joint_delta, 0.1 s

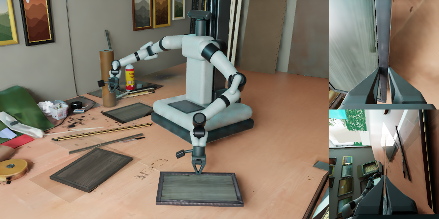R joints 2 74 0 -78 106 67 -44, 399 -387 261, 54 77 -34, -20 -28 -94, 3. L joints -4 61 -21 -92 2 49 -33, 363 466 63, 12 16 -98, -60 -77 -20, 20. Camera 1256 1504 883, -52 -78 -34, -83 56 0

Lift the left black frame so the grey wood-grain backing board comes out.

R500500500500500500500497 L467493481486514505497480
